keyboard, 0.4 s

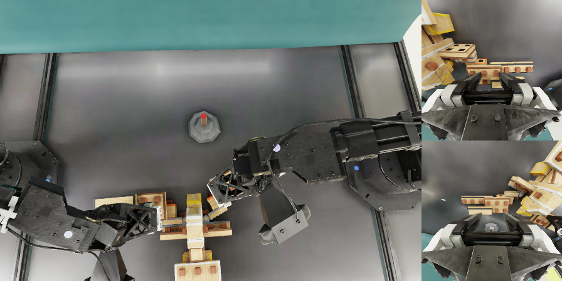R 74 576 87, 1 100 -1, -87 1 -49, 60. L -160 633 19, 10 98 14, -99 11 -6, 45. Camera 704, 1 96 29, 100 -1 0

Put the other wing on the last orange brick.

L> f5 x45
